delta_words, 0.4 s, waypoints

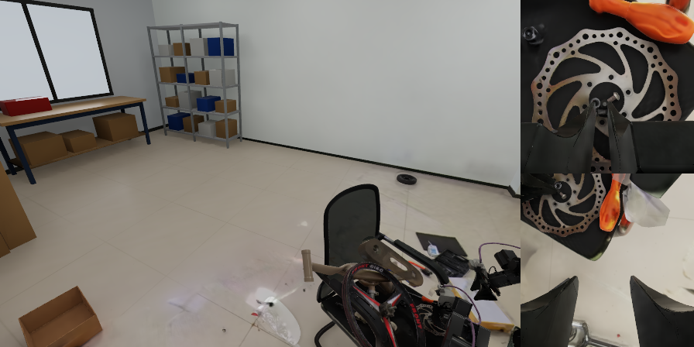R 959 972 796, -65 71 28, 40 1 91, 50. L 797 1096 767, 17 58 80, 98 0 -20, 11. Camera 1127, 0 43 90, 100 0 0

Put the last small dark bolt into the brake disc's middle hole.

R right 0 tipaway 0 open 1 L right 5 up 35 away 15 tipaway 2 cw 1 tipright 3 close 11
